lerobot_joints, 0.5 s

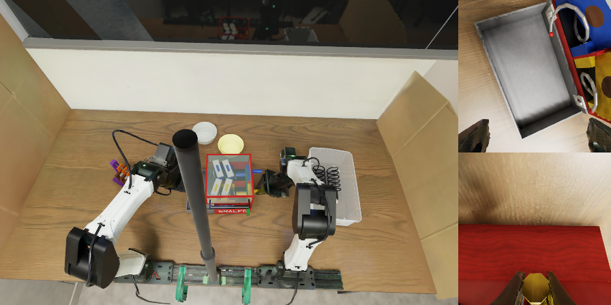R joints -1 104 66 -54 -35 85, 308 -158 70, -3 58 -82, -100 -5 -1, 16. L joints -18 77 62 -50 15 -6, 288 119 163, 31 -35 -89, -28 -92 26, 69. Camera -112 -36 1008, 54 0 -84, 3 -100 2
{"right_j1.pos": -0.5, "right_j2.pos": 103.7, "right_j3.pos": 66.1, "right_j4.pos": -53.7, "right_j5.pos": -35.2, "right_j6.pos": 84.6, "right_grip.pos": 17, "left_j1.pos": -17.7, "left_j2.pos": 77.1, "left_j3.pos": 62.4, "left_j4.pos": -50.0, "left_j5.pos": 14.5, "left_j6.pos": -5.8, "left_grip.pos": 74}

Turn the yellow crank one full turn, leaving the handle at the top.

{"right_j1.pos": -0.8, "right_j2.pos": 99.2, "right_j3.pos": 58.9, "right_j4.pos": -51.4, "right_j5.pos": -34.9, "right_j6.pos": 84.1, "right_grip.pos": 0, "left_j1.pos": -17.7, "left_j2.pos": 77.1, "left_j3.pos": 62.4, "left_j4.pos": -50.0, "left_j5.pos": 14.5, "left_j6.pos": -5.8, "left_grip.pos": 75}
